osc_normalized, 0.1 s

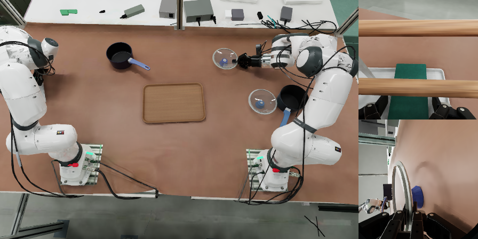R 658 -377 42, 25 89 -38, -10 -37 -93, 12. L 480 916 20, -29 65 -70, 92 39 -1, 78. Camera -224 -22 1153, 38 0 -93, 2 -100 1

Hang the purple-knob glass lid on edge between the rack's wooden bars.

[-0.001, 0.000, 0.037, 0.001, 0.003, 0.002, 0.99, 0.013, -0.037, 0.041, 0.000, 0.000, 0.000, -0.76]
